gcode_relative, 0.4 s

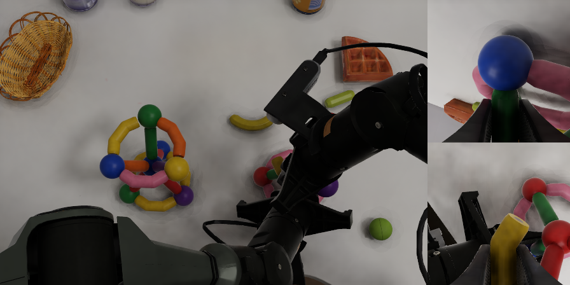R 198 -90 160, -1 30 -95, 79 -59 -19, 16. L 204 -127 47, 62 -39 -68, 17 91 -37, 17. Camera -2 4 805, 36 1 -93, 2 -100 -1

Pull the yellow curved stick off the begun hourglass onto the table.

T1 G91 G1 X-6.9 Y4.7 Z16.3 A0.0 B0.0 C0.0 S4.4
T2 G91 G1 X0.0 Y0.0 Z0.0 A0.0 B0.0 C0.0 S4.3
